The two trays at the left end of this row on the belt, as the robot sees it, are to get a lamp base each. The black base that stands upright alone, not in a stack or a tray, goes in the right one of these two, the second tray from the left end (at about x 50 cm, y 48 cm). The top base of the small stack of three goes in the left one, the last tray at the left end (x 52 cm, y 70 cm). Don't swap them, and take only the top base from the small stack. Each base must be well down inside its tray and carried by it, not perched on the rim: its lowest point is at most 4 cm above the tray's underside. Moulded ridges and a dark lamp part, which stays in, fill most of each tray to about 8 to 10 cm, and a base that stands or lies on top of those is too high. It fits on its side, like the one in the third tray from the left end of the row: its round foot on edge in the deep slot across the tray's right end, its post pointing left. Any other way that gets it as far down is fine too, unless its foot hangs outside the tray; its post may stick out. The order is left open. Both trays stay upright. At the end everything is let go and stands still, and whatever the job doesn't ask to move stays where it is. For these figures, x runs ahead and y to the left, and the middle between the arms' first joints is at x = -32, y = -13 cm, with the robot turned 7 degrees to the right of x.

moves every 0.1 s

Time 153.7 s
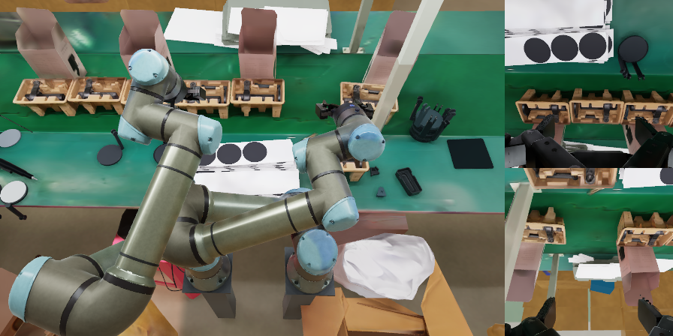C559 R562699424502553585400501501088 L449698426502587550400501504088

R513500492
R526500485
R552498473
R566499467
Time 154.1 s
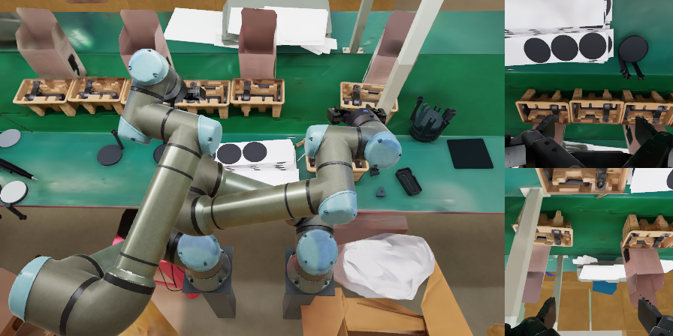C559 R573699417502553585400501501088 L449698426502587550400501504088

R580499464
R581500467
R583500472
R585499475
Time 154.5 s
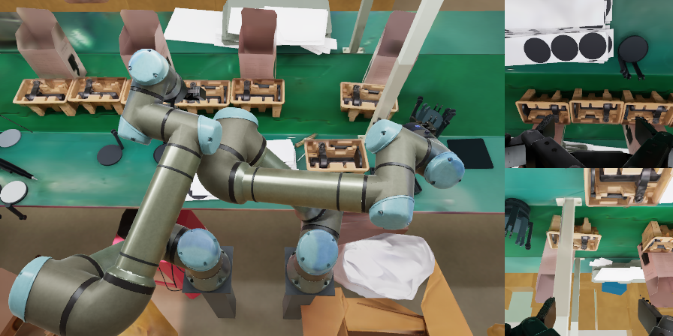C559 R603699406502553585400501501088 L449698426502587550400501504088

R586499480
R587500483
R584500489 L492508502500499500462
R581500492 L484516505501499500462
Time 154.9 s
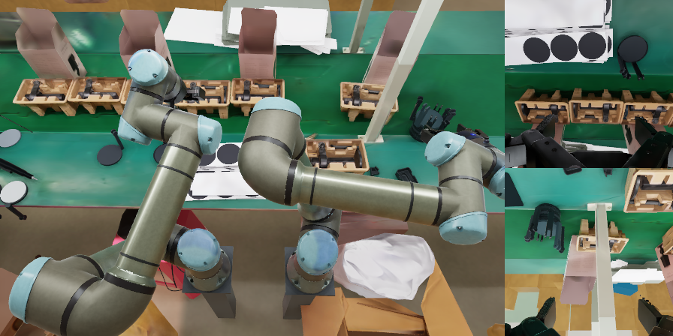C559 R633699400502553585400501501088 L448699427502587550400501503080

R569499497 L468533510504494502463
R558500499 L460542513507491503477
R539499502 L449552515510485505492
R528500502 L447552516512483505500
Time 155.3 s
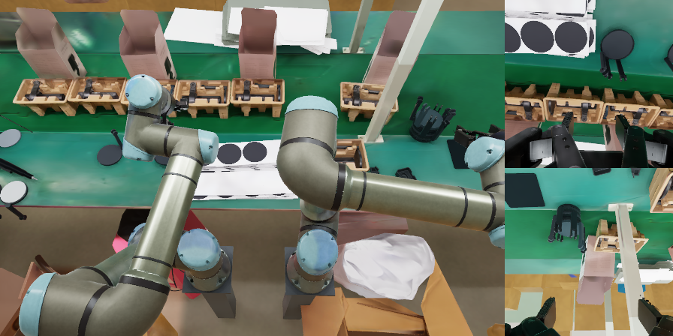C559 R652699400502553585400501501088 L433714431492581558401497490050

R513499501 L445555516513480506500
R507500500 L445555516513480506500
L445556516513481506500
L444556516513481506500
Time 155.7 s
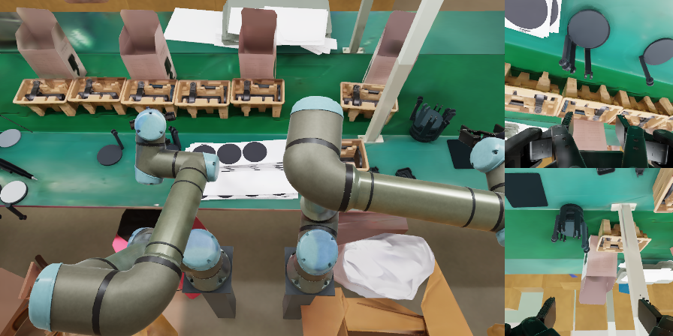C559 R655699400501553585400501501088 L413734437471569566406494466050

L445556516513481506500
L445556515513481505500
L445556515512482505500
L445556515512482505500
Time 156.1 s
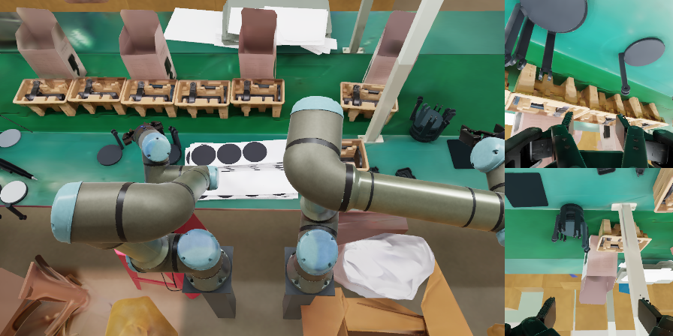C559 R655699400502553585400501501088 L393754443451556567417495444050

L446556515508487504500
L447556514505492502500
L453548513501497501500
L460542512
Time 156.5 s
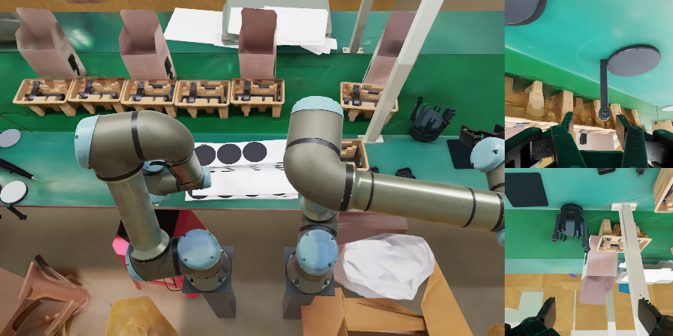C559 R655699400502553585400501501088 L375773448443550565423497436050

L473529509
L480521506
L492510503
L496505501
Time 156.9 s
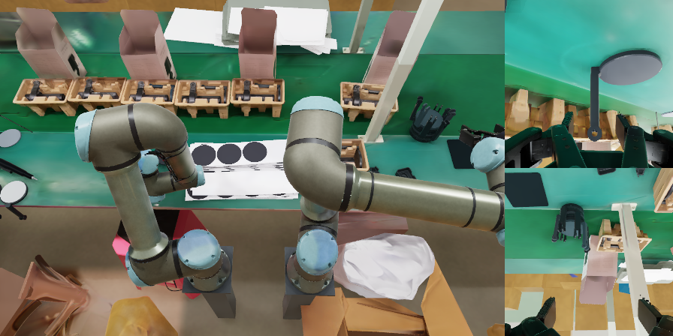C559 R655699400502553585400501501088 L369779450443550565424496436050

hold
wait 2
L494505507
L488510513500498500500
L482514519
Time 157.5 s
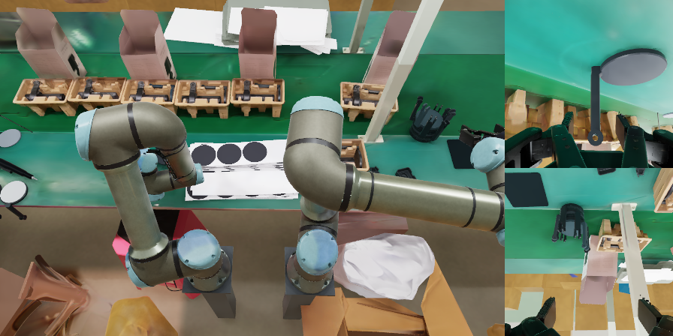C559 R655699400502553585400501501088 L367782453442550565424497435050

L481516520500497500500
L483514518500497500500
L486512515
L492507508
